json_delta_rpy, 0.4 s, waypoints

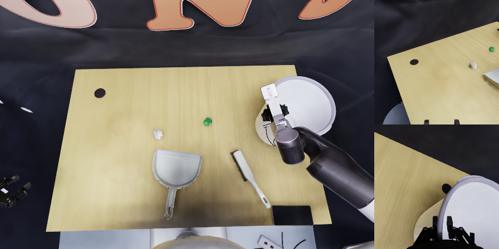R 515 -321 257, 76 -17 -62, 15 -89 42, 16. L 261 531 285, 71 -42 -57, -50 -86 1, 43. Camera 187 4 982, 35 -1 -94, -3 -100 0

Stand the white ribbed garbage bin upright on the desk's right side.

{"right": {"position": {"x": 0.5, "y": -0.5, "z": -9.0}, "rotation": {"roll": -0.2, "pitch": 0.1, "yaw": 0.1}, "grip": 0.00}, "left": {"grip": 0.61}}
